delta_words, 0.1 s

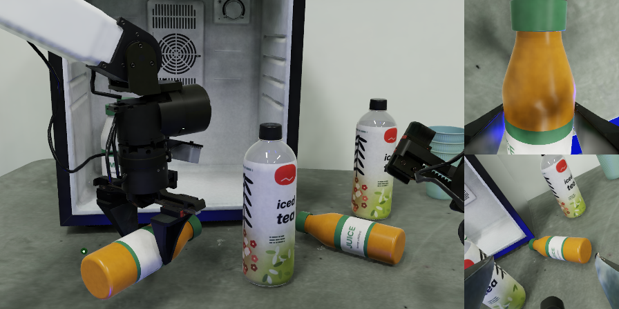R 229 169 541, -11 22 97, 86 51 -2, 88. L -107 274 583, 2 100 4, 81 1 -58, 56. Camera 346, 0 25 97, 100 0 0

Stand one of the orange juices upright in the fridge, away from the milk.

R right 0 L left 1 up 2 away 2 tipaway 0 close 14
